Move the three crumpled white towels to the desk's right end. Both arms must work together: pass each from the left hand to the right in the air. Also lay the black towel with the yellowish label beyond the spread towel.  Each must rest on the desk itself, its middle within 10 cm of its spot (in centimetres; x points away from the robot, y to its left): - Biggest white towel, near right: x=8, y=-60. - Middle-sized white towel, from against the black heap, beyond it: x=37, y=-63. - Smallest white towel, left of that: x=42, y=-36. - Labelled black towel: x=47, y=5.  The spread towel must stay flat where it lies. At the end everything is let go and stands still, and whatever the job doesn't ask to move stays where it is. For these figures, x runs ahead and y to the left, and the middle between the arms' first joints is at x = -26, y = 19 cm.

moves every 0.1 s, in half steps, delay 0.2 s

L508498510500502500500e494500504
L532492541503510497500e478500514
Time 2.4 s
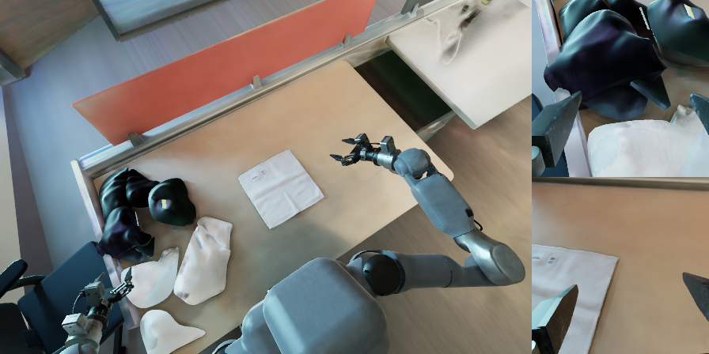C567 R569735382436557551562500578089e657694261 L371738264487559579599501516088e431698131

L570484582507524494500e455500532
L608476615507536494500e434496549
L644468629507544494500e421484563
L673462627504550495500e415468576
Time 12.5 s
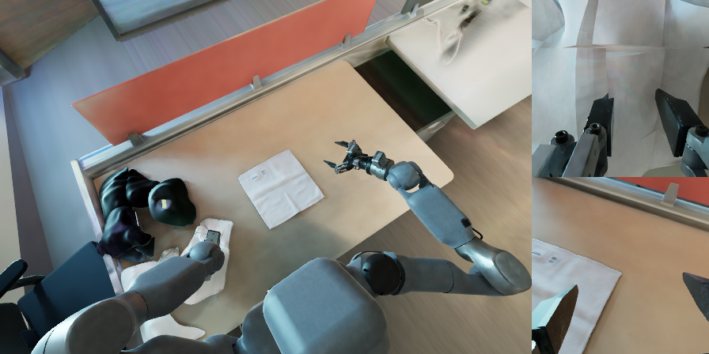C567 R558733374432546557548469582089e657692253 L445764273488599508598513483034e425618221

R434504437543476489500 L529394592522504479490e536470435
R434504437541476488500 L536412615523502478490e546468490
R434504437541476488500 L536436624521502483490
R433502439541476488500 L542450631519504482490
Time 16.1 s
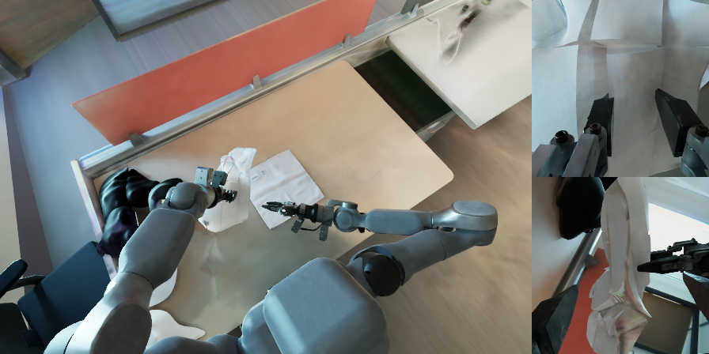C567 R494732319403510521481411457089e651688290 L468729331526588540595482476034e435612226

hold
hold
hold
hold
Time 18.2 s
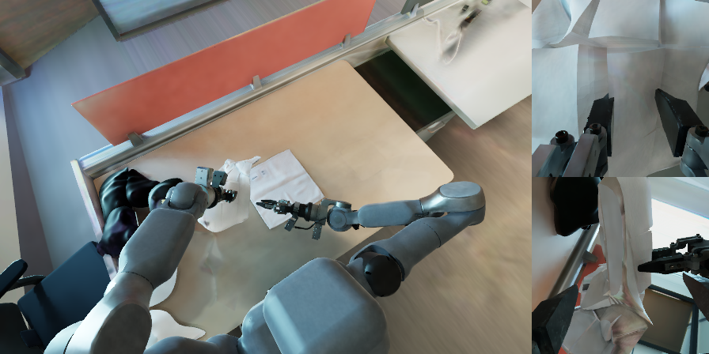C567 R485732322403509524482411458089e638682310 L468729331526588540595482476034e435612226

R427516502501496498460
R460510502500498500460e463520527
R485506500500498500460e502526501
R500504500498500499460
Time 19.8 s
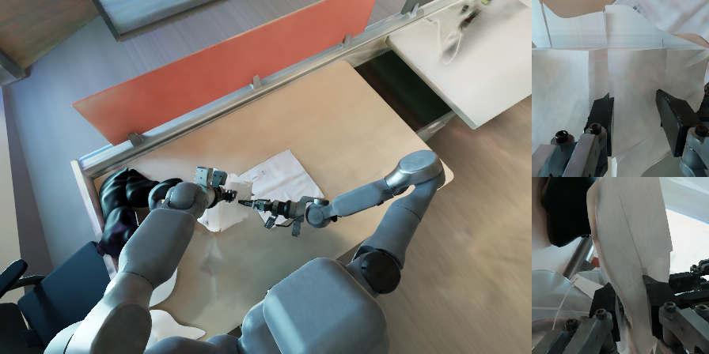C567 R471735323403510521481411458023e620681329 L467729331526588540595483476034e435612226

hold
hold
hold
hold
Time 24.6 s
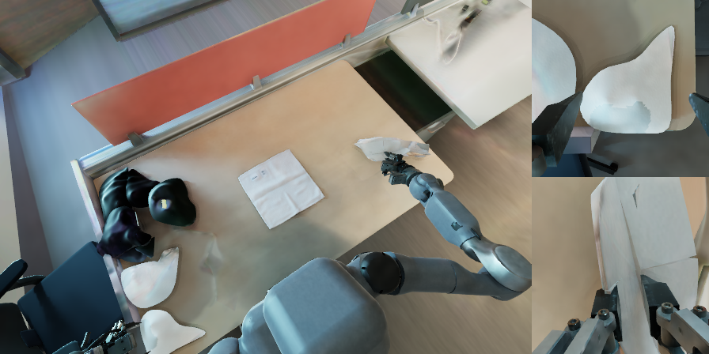C567 R638774395492562578492421561020e657687254 L403743212533593518548500412087e439630148

hold
hold
hold
hold
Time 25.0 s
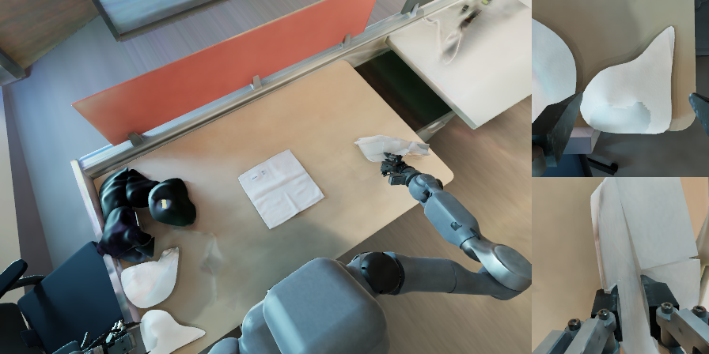C567 R638775395492562578492421561020e657687255 L403743212533593518548500412087e439630147

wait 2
R500502500500500500540 L499518497500500511493
R500506500500500500540 L497536497500500520493
R501508498500500500540 L504560495501500531479
R502508496500500500540 L502576495502500540482
R502506477500500500531 L513576495501502538475
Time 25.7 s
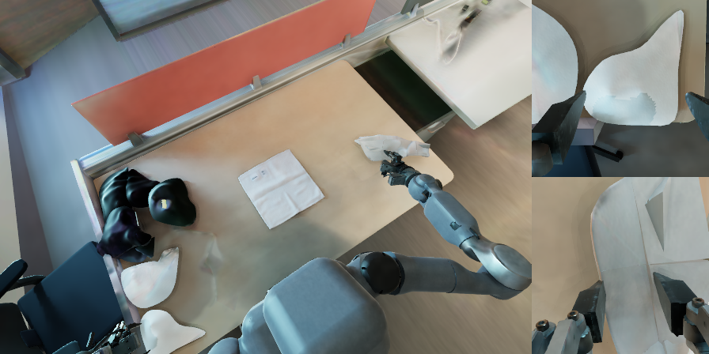C567 R638776395492562578492421561057e657688254 L399750211517597518548507413077e442630145

R504506458500500500521 L516568498502502534483
R505504441499500502509 L515554500501502522486
R504502438 L520544500500500511493
R505486432 L510548502
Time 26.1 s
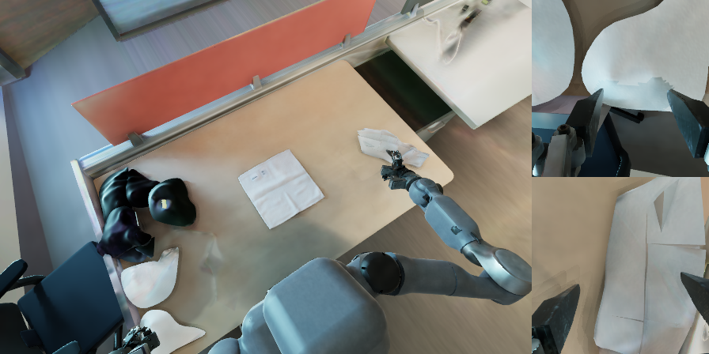C567 R639777390492562578492421561087e657687250 L399762210494598518545519412053e447630142

R505472426 L510556502
R506468434 L508546501
R504474447 L503530499
R499484473 L501522498
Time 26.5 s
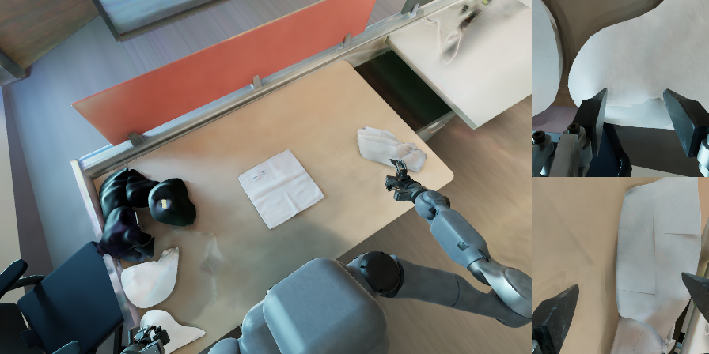C567 R640773375492562578493421561088e655683237 L400773210490598518544520412048e441634142

R499492488 L501522498
R496496498e497516488 L502524496
Re497518488 L504526495
R497496503 L505520494
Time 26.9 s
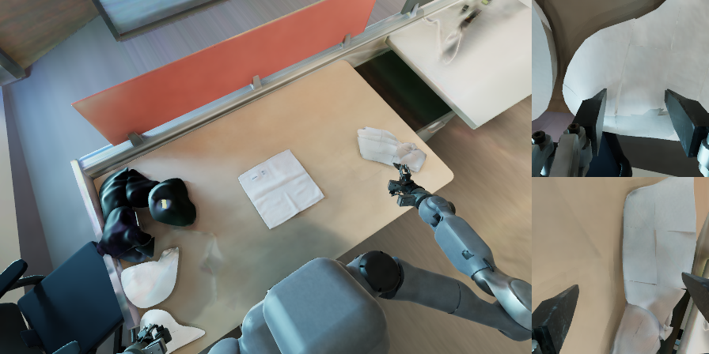C567 R641772372492562578493422562088e654681232 L400776211490598518544521413048e438636143

R496498500 L506512492
L507508490
L507508490
L507508490
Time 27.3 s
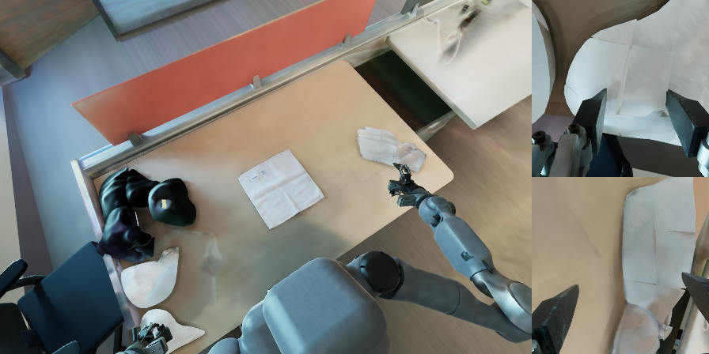C567 R640771372492562578493421561088e653683231 L399777212490598519544522413048e436637143

L507508490
L507508490
L507508490
L507508490
L507508490
L507508490
L507508490
L507508490
L507508490
L507508490
L507510490499500497460
L507510490499500497460
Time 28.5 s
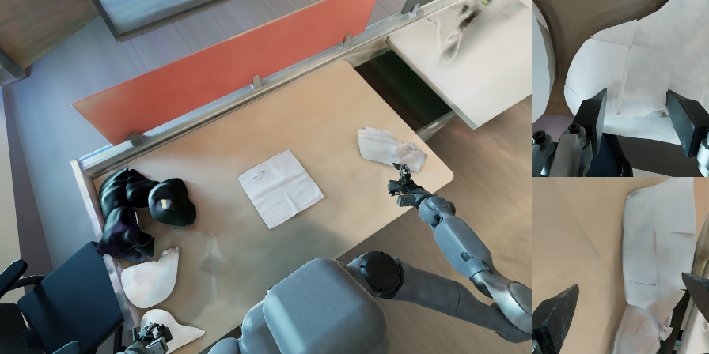C567 R640771372492562578493421561088e653683231 L399778212489598519544522413048e436637143

L506506492499500497461
L505504494499500497471
L508500493499498497472
L507500494498498499472
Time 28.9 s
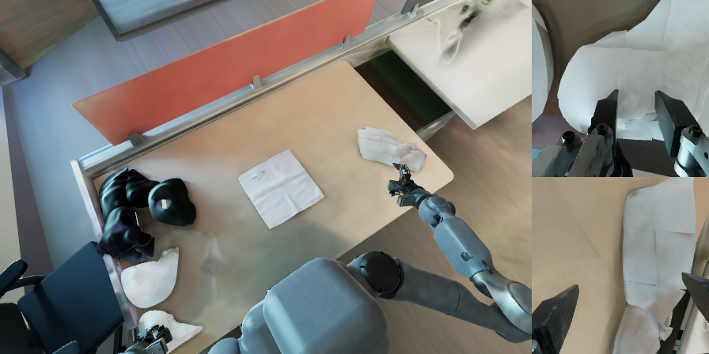C567 R640771372492562578493421561088e653683231 L400778211490598519543522412029e436637143

L507502494
L506502496
L505502498
L505502498
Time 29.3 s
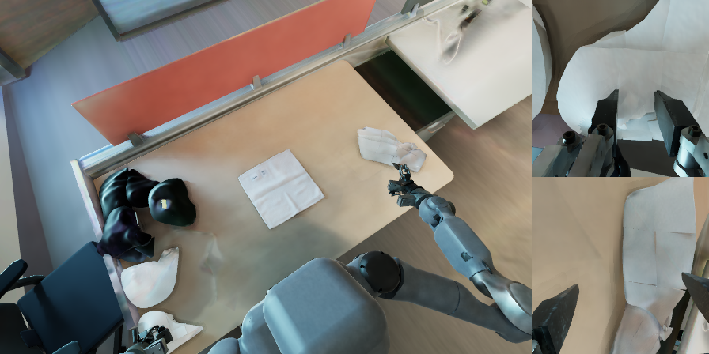C567 R640771372492562578493421561088e653683231 L400778211490598519544521413029e437636143

L505502498
L505502498
L505502498
L505502498
L505502498
L505502498
L505502498
L505502498
L505502498
L505502498
L505502498
L505502498
L505502498
R493476492504494500500 L505478498
R484452486507488499500 L505456498
R476418476512480499500 L499440508501498498490
R468396470515474500500 L498440514502496496490
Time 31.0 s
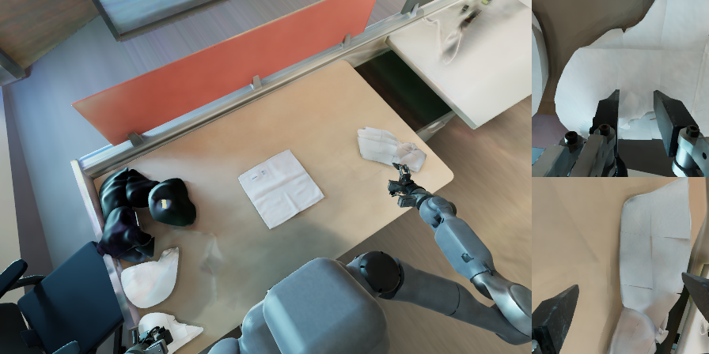C567 R638767370488560579490420559088e652682227 L401774209491598517545520413027e440634143

R447396463518470499500e467500428 L497416521504490495490
R424406459520468500500e466516430 L500394524506486492490
R390432461523466504500 L504384544504484491490
R374456463522466501500 L510384560504482491490e536466517
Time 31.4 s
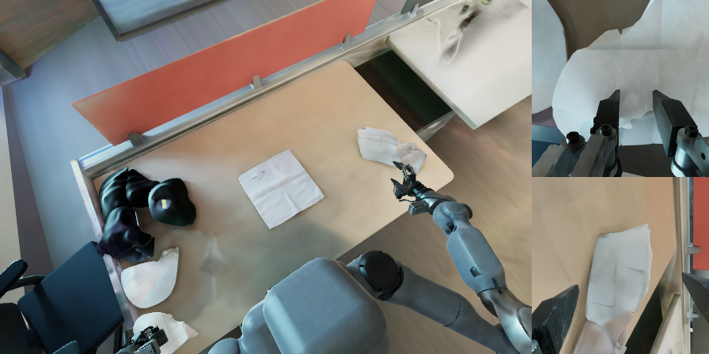C567 R629750364473552581480415548088e647680218 L403761211496598518551518416026e448630142

R360476461519466502500 L530408588505480489490e505470527
R358480460518466504500 L543436605503478488490
R358484460518466504500 L559464621504482486490
R359484462520466505500e504514506 L566478626504484486490
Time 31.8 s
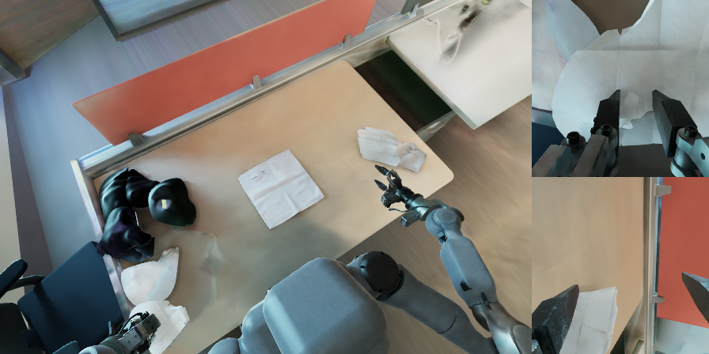C567 R600741355450539577469409526088e643685210 L410740228504598521568513428026e451624146

R357482462519466506500e513506519 L569486628504486486490
R358488460516466503500 L570486626503486488490
R358486460516466503500 L569486628503484488490
R355480461518466504500e527518552 L569484630506484487490e452464610
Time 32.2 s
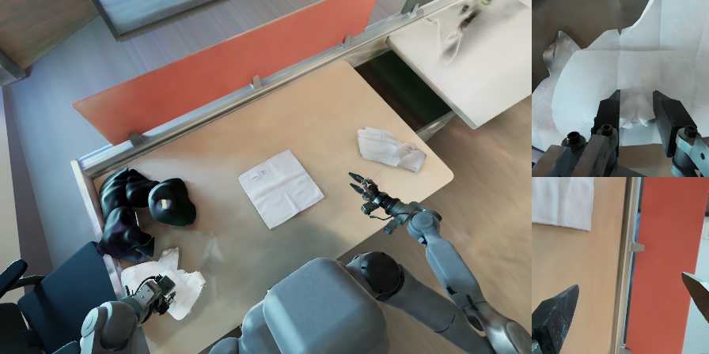C567 R573738347432529568466406506088e645689213 L424737253511596524578507438026e437623157

R355480461518466504500e535516568 L567484629506484487490e478446626
R353484455516464503500 L562488625502484490490
R354482458518464504500 L566488626501484487490
R354480458518464504500 L565486628504482486490e523452638
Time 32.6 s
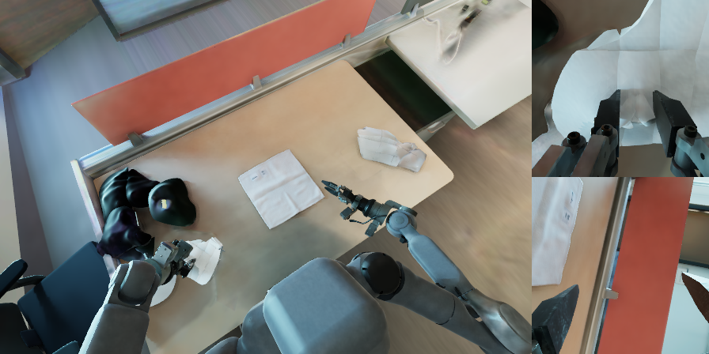C567 R545735339418520553468406486088e649694224 L439734279517594529587500450026e430617179

R357480457518464504500 L564486630506482487490e547448640
R360480456518464504500 L560488628504482491490
R379484463514468502500e512512653 L563486627503482488490
R398488467513474501500e503496648 L565484628504482486490
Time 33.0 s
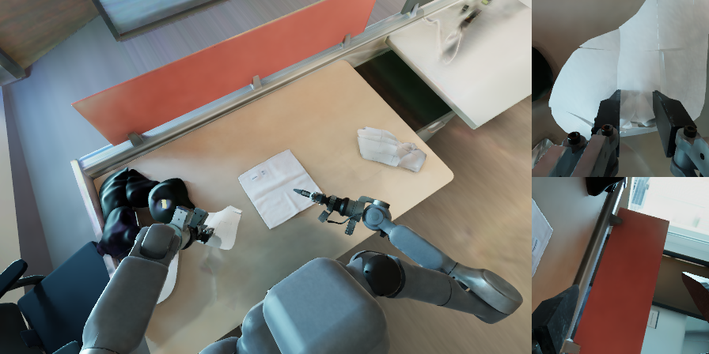C567 R521732332408514537474409469088e654701243 L451732301522592533592492461026e432610201

R431496478509482500500 L554486612505486489490e537496593
R453500483504486500500 L545488595503488493490e533500577
R476500494502494501500 L529490568502490495490
R492500499 L522492549503494497490
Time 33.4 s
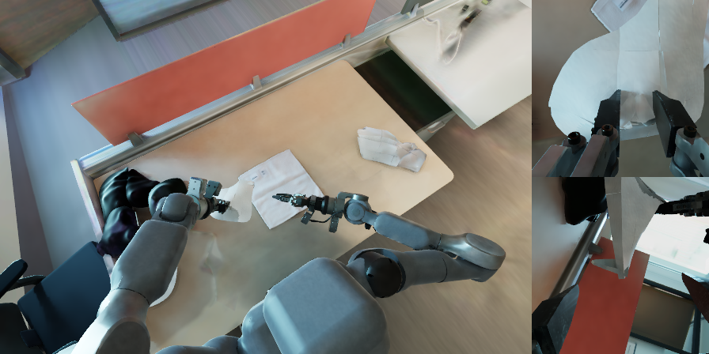C567 R503730327403511523481411458088e655702267 L464730323526589538595484473026e438609221

R499502502 L510494526
L506494511e494504504
L499496506e490504498
L500496504
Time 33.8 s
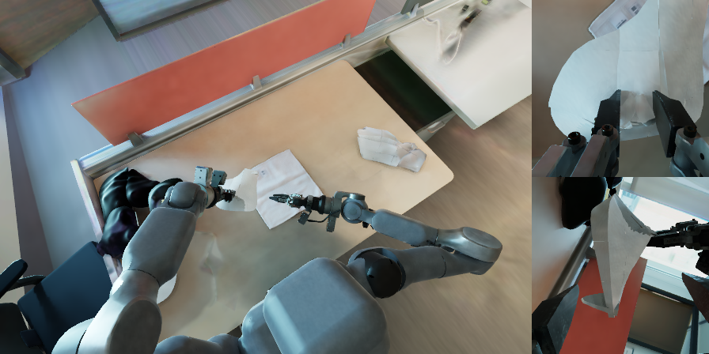C567 R501730326403510521482411457088e654701271 L467729331526588539595482476026e440610227

L500496504
L500496504
L498498504
L499498502
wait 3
R472504505
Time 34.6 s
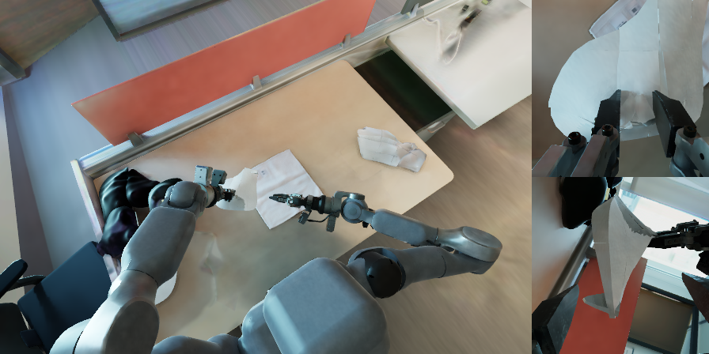C567 R501730326403510521482411457088e653699277 L467728331526588540595482476025e439610227

R440508510
R413512509
R401516510502496496500
R416526506504494491460
R413530493501490492460e349408649
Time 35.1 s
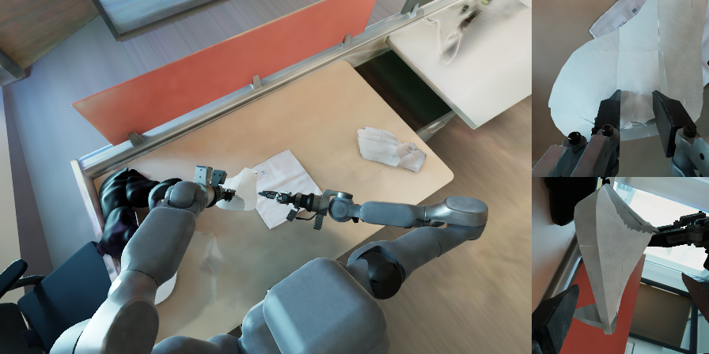C567 R488729332403507525483410459088e642687302 L467728331526588540595482476025e439610227

R446522480501490494460e427484564
R484508493501498498460
R497502497500500500460
R498500495500498500462
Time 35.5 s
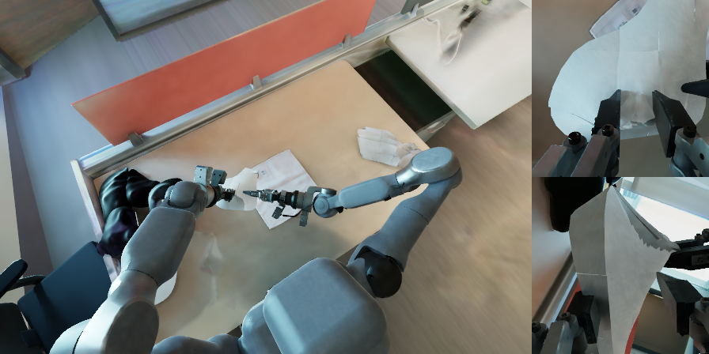C567 R477733332403511522481412457038e624670325 L467728331526588540595482476025e439610227

R499498493499498502468e511514494
R499498493499498502468e512516492
R498498495499498502468
R498498495
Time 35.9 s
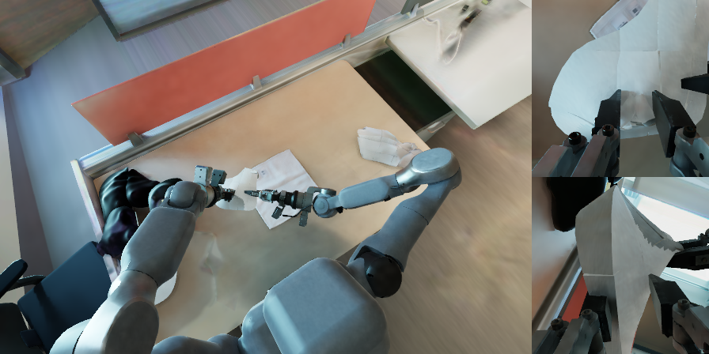C567 R477733332403511522481411458033e624671325 L467728331526588540595482476025e439610227

R498498495
R498498495
R500498496
R499498497
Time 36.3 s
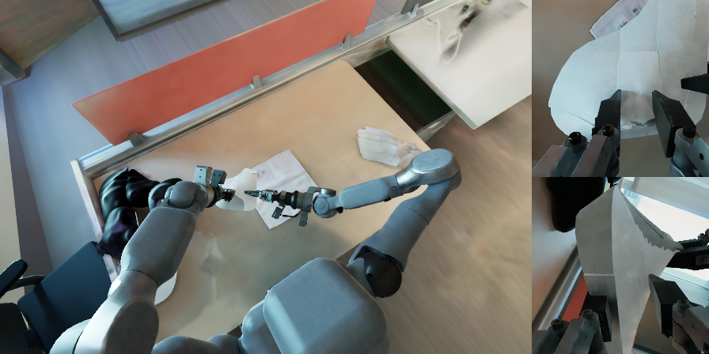C567 R477733332403511521481411458033e624671325 L467728331526588540596482476025e439610227

R499498497
R499498497
R499498497
R499496497
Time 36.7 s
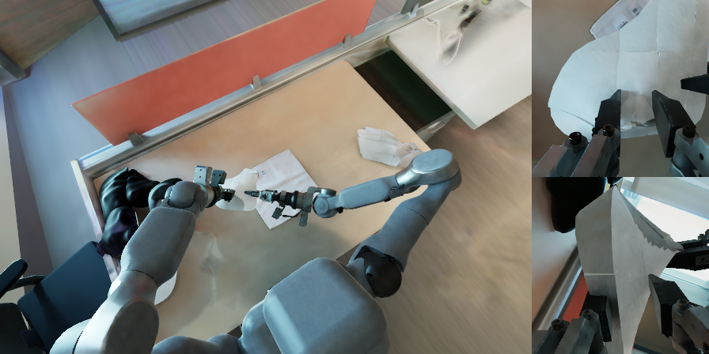C567 R477733331403511521481411458032e625672325 L467728331526588540596482476025e439610227

R499496497
R499496497
R499496497
R499496497
hold
R499496497 L500498500500500500524
R498496499 L501496498500500500524
R500496500 L494478489500506500528
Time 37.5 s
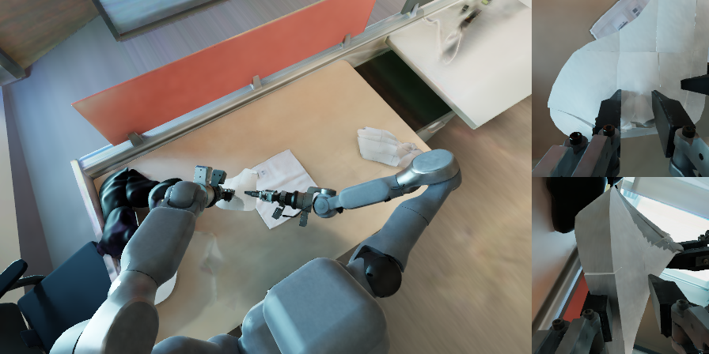C567 R477733331403511521481411457032e625672325 L467728331526588540596483476026e439610226

R503504512 L490458478500510500514e491494461
R524504535495512496490 L475456462500514500514
R542498548491516496490e569530439 L454466455502516505509
R570486569485524495490e609564389 L428492437501518507509e489496442
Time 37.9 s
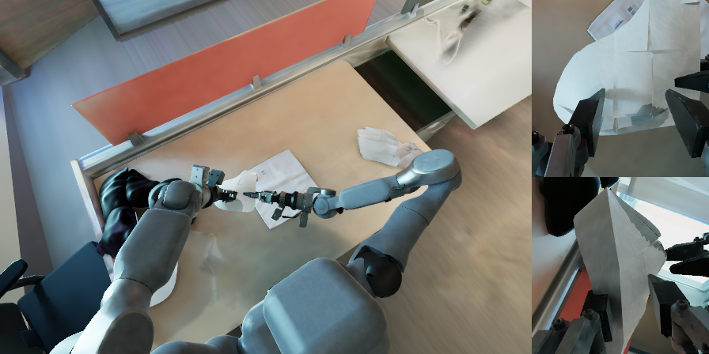C567 R478731331403510521481411458032e629674320 L465722327529588538593483469055e437610220

R588476588482530496490 L415512422499522506505e488498444
R597470605481534498490 L397526412499522506507
R601474616480536500490 L395528411500522504505
R601484625478540499490 L400528411500522504507e471518443
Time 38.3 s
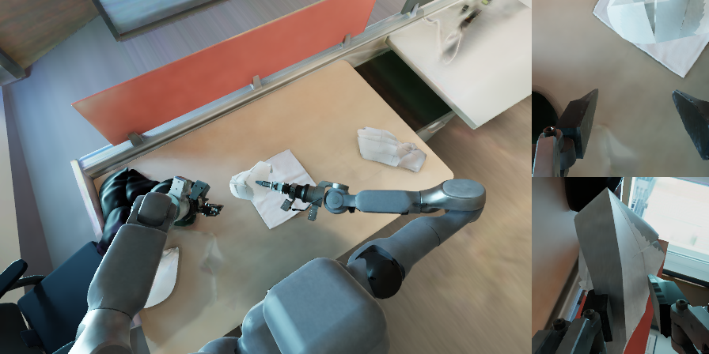C567 R493730345408519535471408473031e645687300 L449722313530589534588488453065e432611209

R602500628476542496490 L399528413500522504500e477518448
R597512625476538494490 L395526413501520507506
R593516625478536495490e500496500 L394526415501520507500
R592524627478538495490e496486518 L396524414502522505506
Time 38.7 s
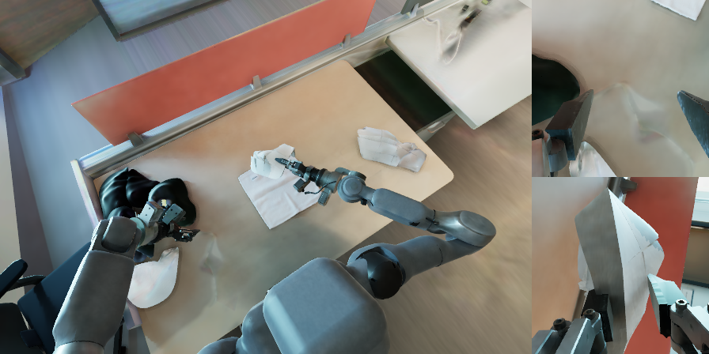C567 R511729368420529553464407497031e651699285 L429728295533590529578492438072e426615198

R593530625477536492490 L394526415500522504505
R591532625476536494490 L394526415501520507507
R592526627478536495490 L393524416501520507505
R591530625477536492490 L396524415502522505506
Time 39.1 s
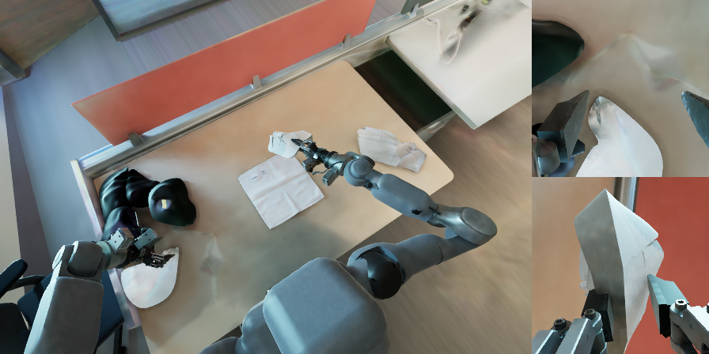C567 R526733389434540564463409519031e651697288 L412733279534591524567495426078e420621190

R593530625475536491490 L393524416501522507500
R588542617475538493490 L408522427499516506505
R586554611473540492490 L422518439500512504500
R570574589482526492490 L445514457501510503500
